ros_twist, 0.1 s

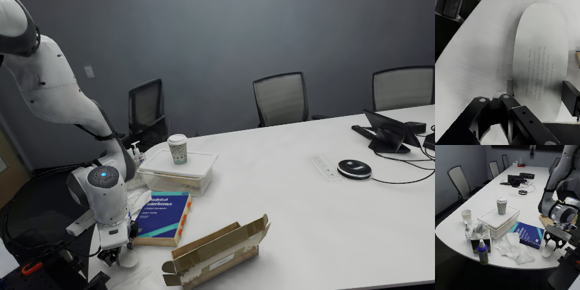R 317 27 35, -3 23 -97, 99 15 0, 56. Camera 123 -544 644, 72 52 -46, 54 -84 -11

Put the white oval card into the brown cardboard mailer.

twist: {linear: {x: 0.001, y: -0.002, z: 0.037}, angular: {x: 0.00, y: 0.00, z: 0.00}}
gripper: {position: 0.017}
